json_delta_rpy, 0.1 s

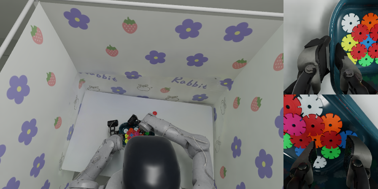R 418 7 33, 8 11 -99, 83 -56 1, 41. L 365 173 61, 45 -3 -89, 18 -98 12, 6. Camera 60 16 1337, 44 1 -90, 5 -100 1

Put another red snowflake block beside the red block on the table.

{"right": {"position": {"x": 0.1, "y": 0.5, "z": 0.7}}, "left": {"grip": 0.00}}
